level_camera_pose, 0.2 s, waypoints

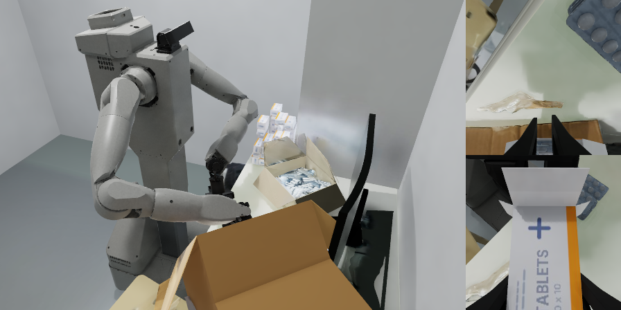R -12 1039 1042, -21 77 61, 94 -1 35, 51. L -47 1062 1114, 15 90 -41, 94 0 34, 13. Camera 1134, 0 56 83, 100 0 0
R497760511479577561594499535051 L488765529515590459594500534013

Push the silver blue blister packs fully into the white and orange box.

R497759511478576561594499535048 L487761535517588455594500535012
